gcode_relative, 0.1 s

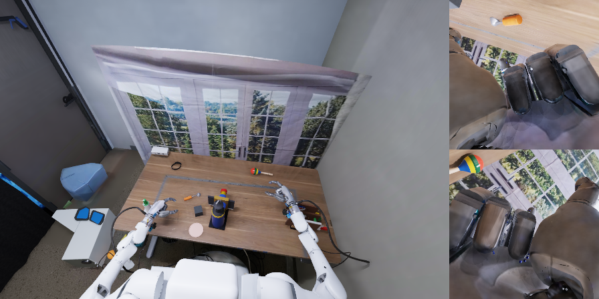R 578 -313 243, 35 87 -34, -93 37 -1, 70, tips -56 -129 228, -51 -212 228, -17 -148 123, 4 -150 118, 19 -160 112. L 481 284 113, 31 -68 -67, 91 41 1, 59, tips -75 126 226, -77 199 225, -34 144 124, -13 145 122, 3 152 113. Camera -98 -29 1280, 69 1 -72, 5 -100 4

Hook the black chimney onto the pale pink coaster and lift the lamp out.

T1 G91 G1 X0.0 Y0.0 Z0.0 A0.0 B0.0 C0.0 S72.3
T2 G91 G1 X-1.2 Y23.5 Z9.9 A-1.3 B-0.8 C1.8 S46.3
T2 M100 (thumb) 1.0 2.4 -0.2
T2 M100 (index) 1.3 -2.9 0.0
